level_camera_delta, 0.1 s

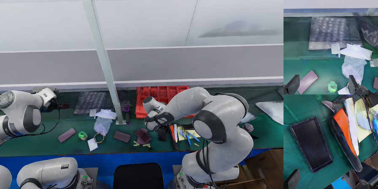R 146 1014 426, 34 91 -23, 85 -40 -34, 89. L -512 708 463, 1 88 48, 100 -1 0, 89. Camera 1104, -1 78 62, 100 1 0

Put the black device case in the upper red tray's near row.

R500498506502501500500 L500500500500500500501
